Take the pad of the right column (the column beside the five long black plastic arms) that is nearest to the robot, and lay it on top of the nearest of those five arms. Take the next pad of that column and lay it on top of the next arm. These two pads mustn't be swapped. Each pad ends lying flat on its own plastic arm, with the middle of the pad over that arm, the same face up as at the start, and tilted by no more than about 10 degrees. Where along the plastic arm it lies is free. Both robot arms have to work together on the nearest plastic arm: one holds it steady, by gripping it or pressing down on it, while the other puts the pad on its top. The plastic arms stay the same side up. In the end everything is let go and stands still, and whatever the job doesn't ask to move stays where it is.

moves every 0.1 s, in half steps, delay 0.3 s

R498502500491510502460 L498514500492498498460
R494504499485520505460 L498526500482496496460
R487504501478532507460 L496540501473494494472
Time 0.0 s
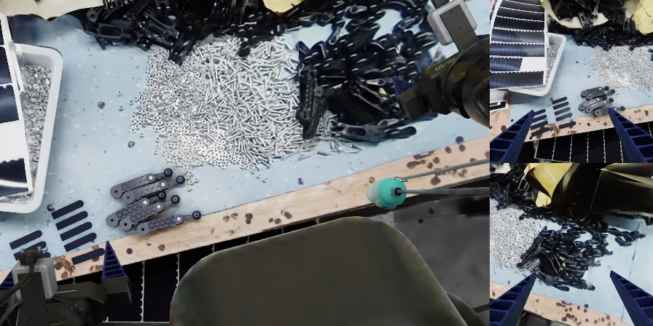C582 R559763323470582548585500552104e590722232 L441766261493561579599498511104e456700146

R484506497469540510460 L495550503466492495491
R480504498465546511465e493494568 L493558503462492494500e463568568
R482506500463550512482e499488571 L495564503459490491500e439566581
R482508498463548510495 L495566503457492493500
R480508498461550512500 L497566505459492493500
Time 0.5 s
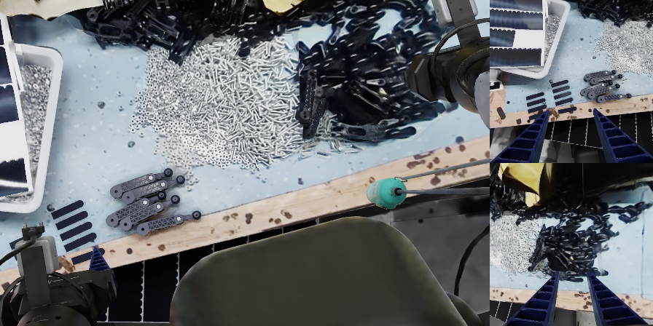C582 R557765322477590538596515524033e585723241 L440777260492579561598496518062e456710155

R482506498461550512500e513474562 L497566503457492491500e450544606
R486506499461550510500 L498568502457490491500e441532610
R488510497461550510500 L491562502460494495500
R482510496461550512500 L496558499462494494500
R485510495461550510500 L500546502475494494500
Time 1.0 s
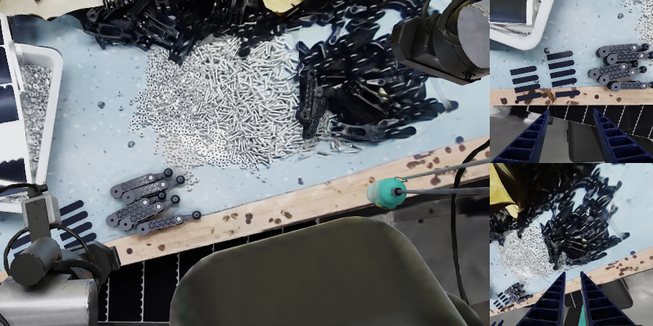C582 R552767321479597513592525469022e584719258 L440795259496597524596497528062e444724179

R485508495461550510500 L500538502484496497500e468498542
R485508495461552512500 L500528498492498498500e463492521
R484506497461552512500 L494520499
R484506497463548512500e504484521 L500514498
R484506499467544511500e509484516 L500508500
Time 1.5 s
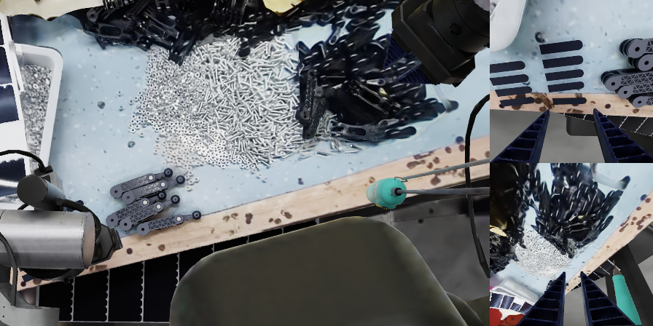C582 R548769320471595492567515427022e584714268 L440807259500600501594500533062e438727198

R492506498474534507500
R493504496480524506500 Le479494502
R494500501489516504500 Le477492503
R496500501493510503500e520488502
R496500501496506501500e522488503
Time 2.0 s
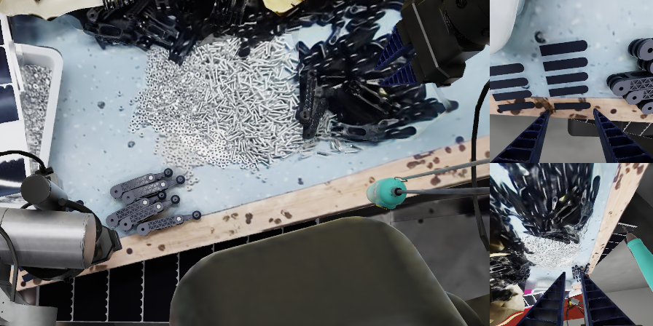C582 R544771319455586478528490404022e585711272 L439810259500600500594500533062e436727199

R507506495
hold
hold
hold
Re526484504
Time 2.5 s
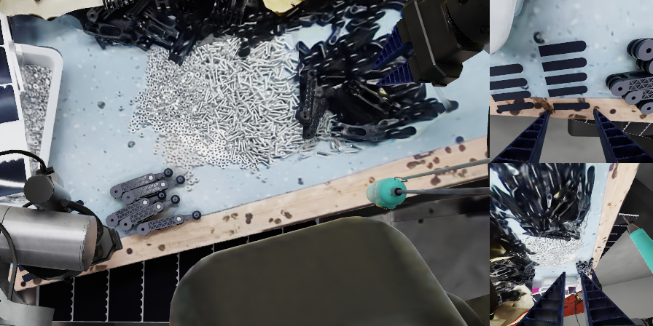C582 R544771319452585477521486403022e587709273 L439810259499600500595501533062e433726199

Re548464506
R507506497e553454512
R505506495e546450514
R505504497e539446519
R505504497e532442521
R505504497e523440526
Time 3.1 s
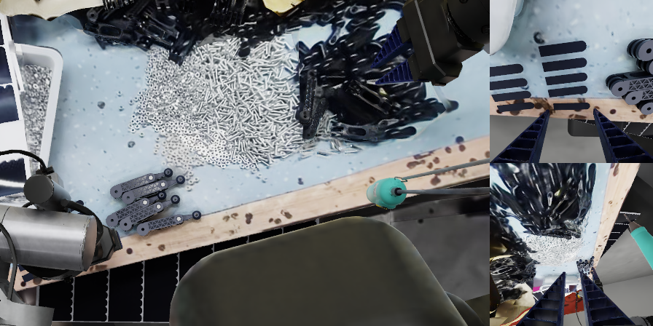C582 R543770319451584478521486403022e595702275 L439810259500600500595501533062e433726199

R505504497e516438528
R505504497e508438530
R504504499e499438533
R504504499e490438535
R506504499e482440535
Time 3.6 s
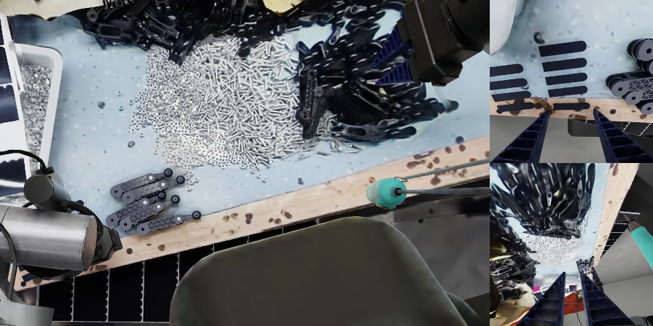C582 R543770319451584477521486403022e602686281 L439810259500600500595501533062e433726199

R510504500
R508504500
hold
hold
hold
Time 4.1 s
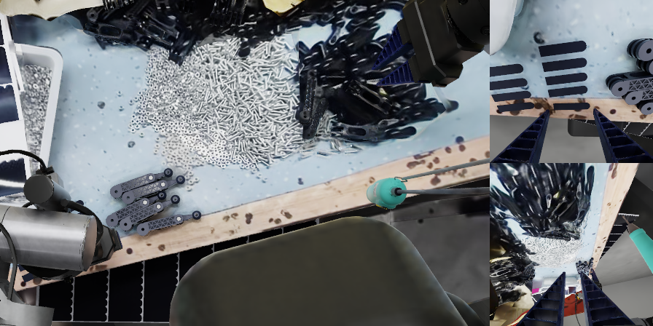C582 R544771319452585477521486403022e600674287 L439810259500600500595501533062e433726199

R482504488 L500504500
R464510476 L502508502
R442520455 L502508500
R428526445 L502506500
R415528432 L502504500
R409530429 L502504500
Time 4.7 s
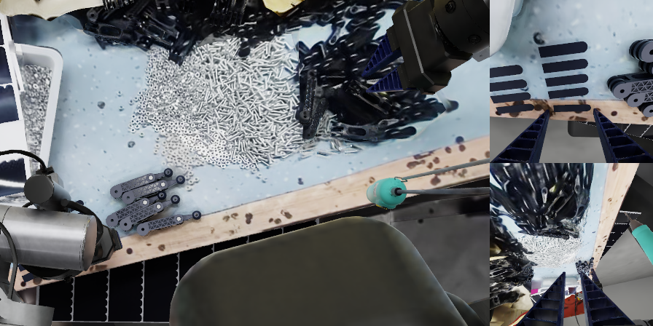C582 R539773316452585478520486403022e600674288 L439811259499600500594501533062e433726199

R408534427 L502504500500500500495e489496502
R410534427 L502504500500500500495e487496501
R411538429 L500504498500500500494
R411540431 L503502497500500500494
R414544434 L503500497500500500494
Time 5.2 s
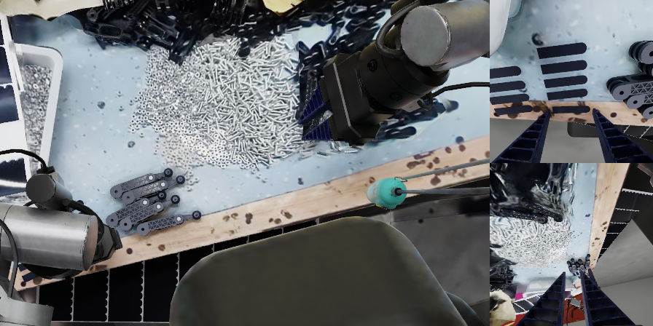C582 R516781300452585478520486403022e593678290 L439811259499600500594501533059e432726200

R416546437 L503500497500500500494
R426548445 L503500497500500500494
R436550455 L500500498500500500494
R453546469e459548483 L500500498500500500495e491496502
R467540481e476548476 L500500498500500500495e489496502
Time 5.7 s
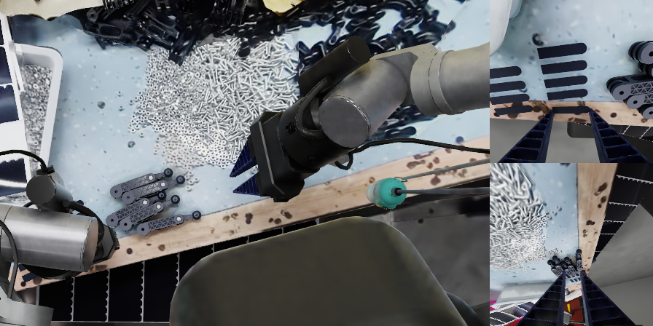C582 R493793283451584477521486403022e576686294 L439811259499600500594501533051e432726200

R478526489 L500494498498502500507
R485516495 L500486500
R494508501 L500488502
L500496502
hold
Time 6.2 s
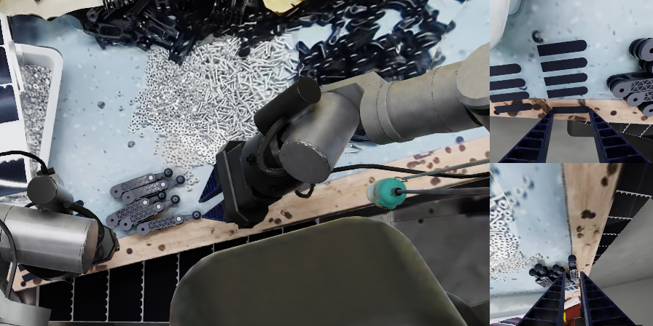C582 R483802276452585477522486403022e565695292 L439811259500600499594500533050e430725200

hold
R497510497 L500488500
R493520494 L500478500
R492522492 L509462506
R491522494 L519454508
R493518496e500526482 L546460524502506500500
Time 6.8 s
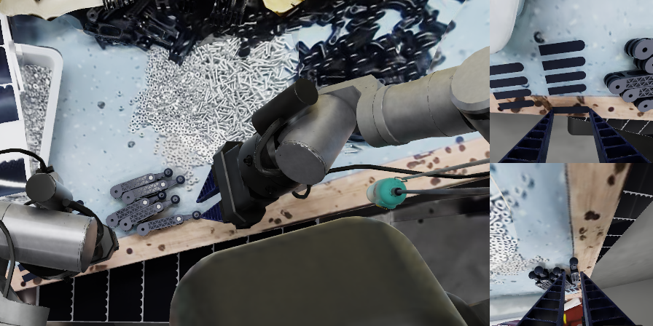C582 R482804276452585477522486403022e565697290 L439808259500600499595501533050e430725200

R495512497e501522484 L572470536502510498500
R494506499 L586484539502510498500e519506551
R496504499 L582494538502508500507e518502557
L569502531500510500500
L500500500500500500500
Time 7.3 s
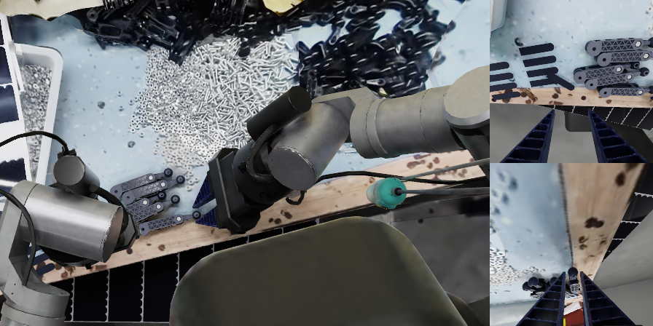C582 R481809274452585477521486403022e564702287 L450799264500600500596500529047e433726205

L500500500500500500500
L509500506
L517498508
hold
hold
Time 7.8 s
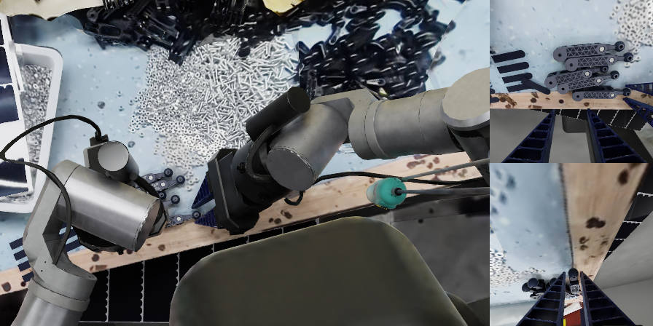C582 R480809275452585477521486403022e563703286 L459799268500600500597500526045e434726211

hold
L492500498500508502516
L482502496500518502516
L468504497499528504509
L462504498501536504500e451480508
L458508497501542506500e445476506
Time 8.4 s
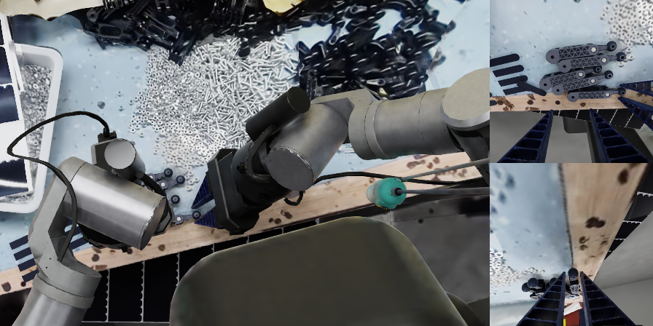C582 R480809274452585477521486403022e563703286 L459799268499600500598501521056e434726212

L454510496501546506500
L456518495499544506500
L456524495499542506500
L470526496499524504500
L479526495
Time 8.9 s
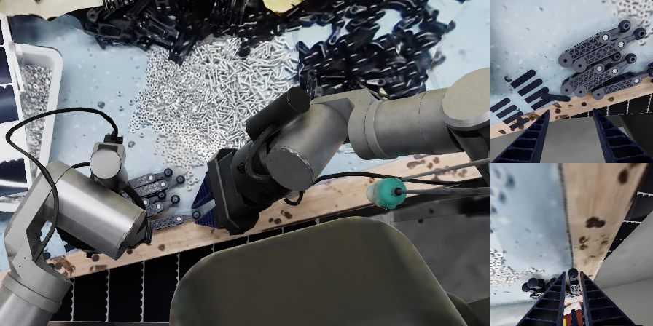C582 R480809274452585477521486403022e563703286 L448802267495600501599505484061e424721213

L488520497
L493516496
L496512499
L500508498
L502504500
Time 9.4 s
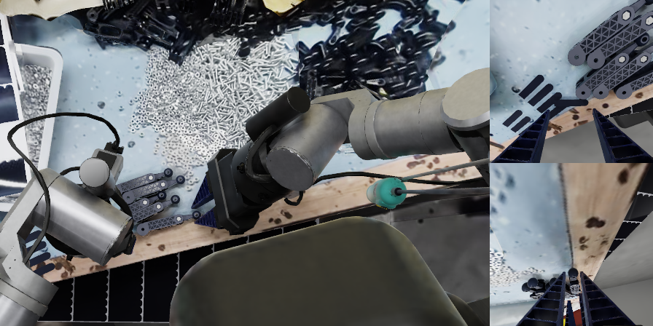C582 R480809274452585477521486403022e563703286 L442807267493600502595507470061e421720213

hold
hold
hold
hold
hold
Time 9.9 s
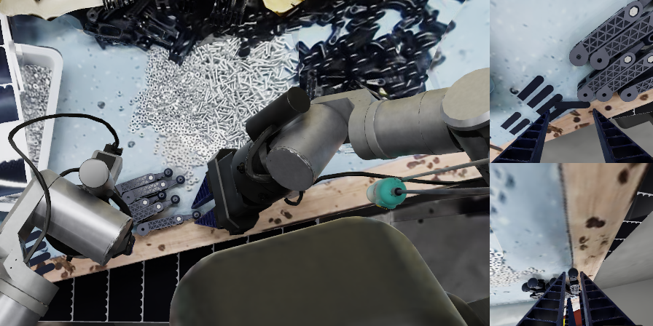C582 R480809274452585477521486403022e563703286 L442809267493600502595507470061e421720213

hold
L502504502500502500500
L502508502500504500500
L502508502
L500506502500502500500
L500506500
L500504498
L500504498
hold
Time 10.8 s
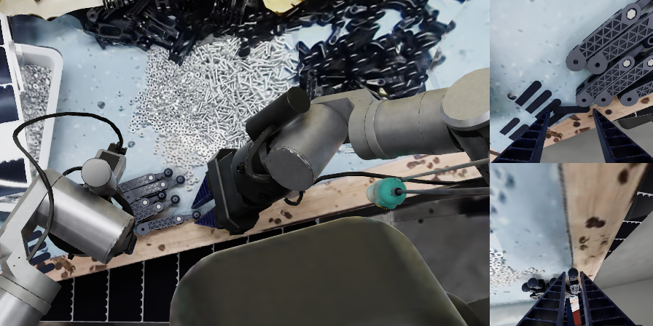C582 R480809274452585477521486403022e563703286 L442810267493600502595507468061e422720213

L500502500500500500495
L500502500500500500495
L498502500500500500494
L496502499500500500494
L497502497500500500494
L495502497500498502494
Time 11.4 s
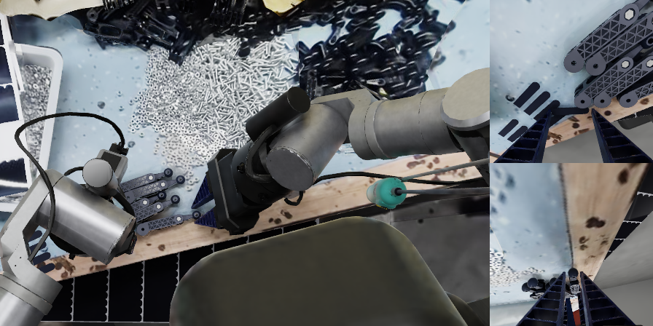C582 R480809274452585477521486403022e563703286 L443811267493600502594507468056e422720213

L495502497500498502494
L495502497500500502494
L495502497500500502495
L495502497500500502495
L495496497500500500507
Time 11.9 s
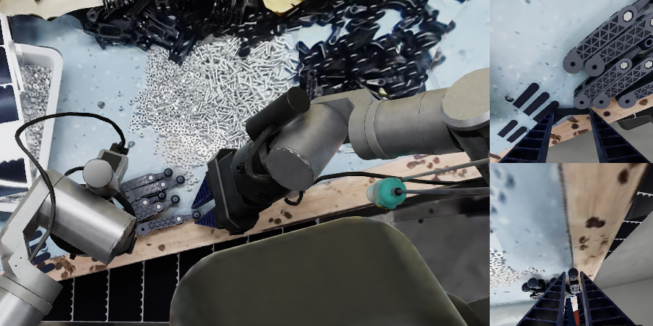C582 R480809274452585477521486403022e563703286 L443811268493600502594507468050e422720213

L495492497
L496488499
L498486498
L498490500
L498496498
hold
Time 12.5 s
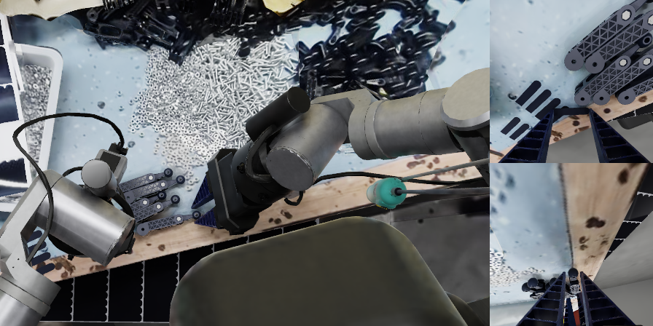C582 R480809274452585477521486403022e563703286 L443809267493600503594507467050e421720213

hold
hold
hold
hold
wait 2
L500490500
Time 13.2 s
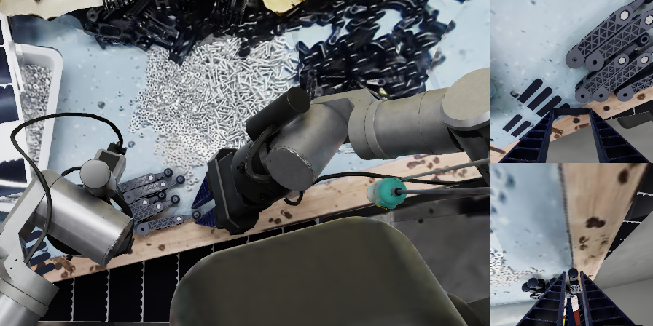C582 R480809274452585477521486403022e563703286 L443808267493600503594507468050e421720213

R500502500 L502478500
L515468505500484498500
L527462508500470498500
L549470511501464494500
L561478513501460494500
R500500500500500500495 L567490513499458494500
R500500500500500500495 L568496515501456494500
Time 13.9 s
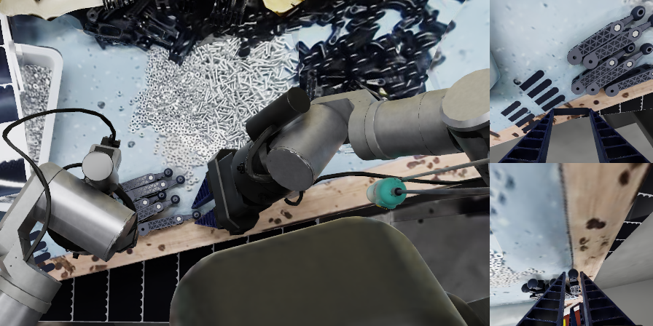C582 R480810274452585477522486403022e563703286 L446802268494600501598506483050e423721213

R500500500500500500494 L553504512501464496500
R500500500502500500494 L544508505499472496500e515502516
R500500500502500500494 L526510504498484498500e499496516
R500500498500498500495e505506495 L511510505
R502500500500498500495e506506493 L504508501
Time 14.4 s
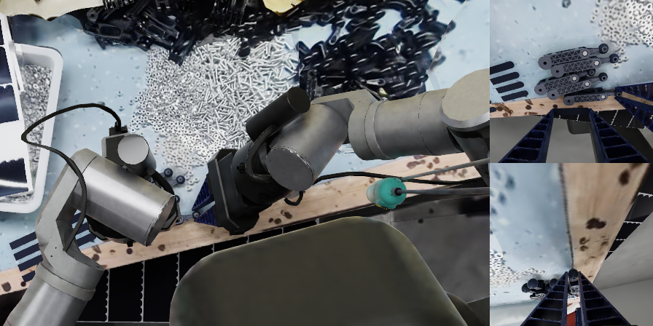C582 R480810275452585477521486403015e563703286 L462800270499600500598501520050e433725216

R502500502500500500495 L504502501
R502500502500500500495
R500500502500500500507
hold
hold
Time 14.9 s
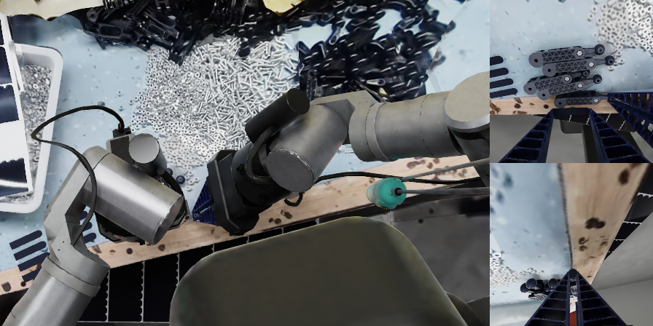C582 R480810274452585477522486403010e564704285 L464802270499600499597501524050e433725218

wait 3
L502512502
L502524502500498500500
L498522500
L498514498
L498508498e486494507
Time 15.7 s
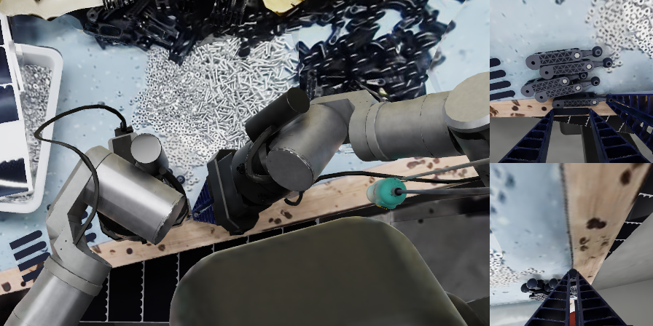C582 R480810274452585477522486403010e564704285 L465802271500600500597500524050e434725218

L500506498e484492509
L494504501500500500514
L496502499500500500511
L497500497500500502506
hold
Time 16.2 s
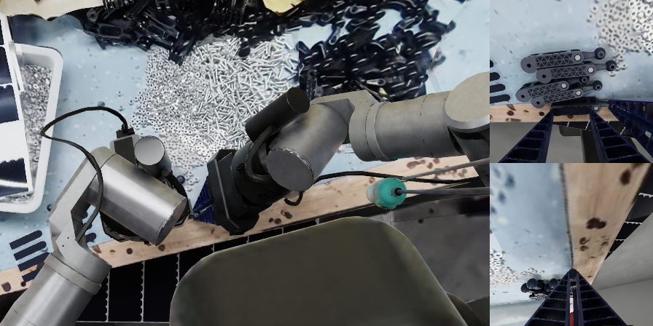C582 R480810274452585477522486403010e564704285 L465806271500600500597500525053e433724219

hold
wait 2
L498492500
L498482500
R500500500500500500514 L480476498500498498500
R500500500500500500512 L462472494500496498500
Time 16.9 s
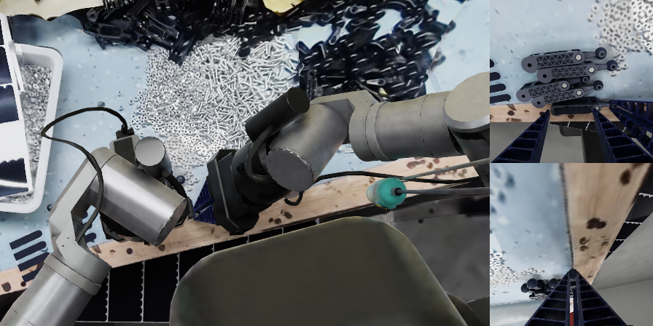C582 R480810274452585477522486403010e564704285 L465806271499600500597501525061e432724219

R500500500500500500506 L432480485500488500500
L416488482500484500500e442480467
R507488504 L404504479500482502500e442476465
R513478507 L408512482500480500500
R525456516 L428528482500486500500
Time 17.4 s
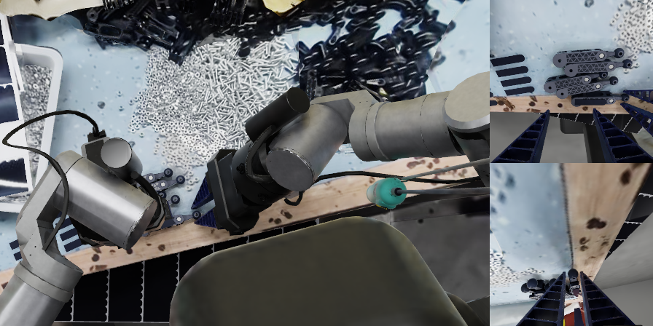C582 R480810274452585477522486403022e564703286 L455800269500600500595500530061e426722215

R533438519 L446540486500492500500
R536436524 L472538490
R533440519 L483532494
R526456514 L497522497
R514466509 L498514498
